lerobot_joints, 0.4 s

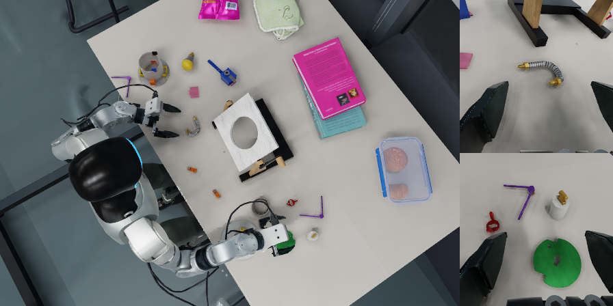R joints -15 -23 -29 -26 25 71 -4, 322 -310 72, 82 -23 -53, -27 -96 1, 77. L joints 24 28 16 -33 -30 27 -38, 217 161 38, 75 -55 -37, -51 -83 21, 83. Camera 157 -260 1229, 12 20 -97, 85 -53 0
{"right_j1.pos": -15.3, "right_j2.pos": -23.3, "right_j3.pos": -28.8, "right_j4.pos": -26.4, "right_j5.pos": 25.2, "right_j6.pos": 70.8, "right_j7.pos": -3.7, "right_grip.pos": 93, "left_j1.pos": 24.1, "left_j2.pos": 28.5, "left_j3.pos": 16.4, "left_j4.pos": -32.5, "left_j5.pos": -29.8, "left_j6.pos": 26.8, "left_j7.pos": -38.3, "left_grip.pos": 100}

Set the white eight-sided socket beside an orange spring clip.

{"right_j1.pos": -24.5, "right_j2.pos": -17.2, "right_j3.pos": -27.4, "right_j4.pos": -12.1, "right_j5.pos": 17.6, "right_j6.pos": 61.0, "right_j7.pos": -13.6, "right_grip.pos": 91, "left_j1.pos": 24.1, "left_j2.pos": 28.5, "left_j3.pos": 16.4, "left_j4.pos": -32.5, "left_j5.pos": -29.8, "left_j6.pos": 26.8, "left_j7.pos": -38.3, "left_grip.pos": 100}
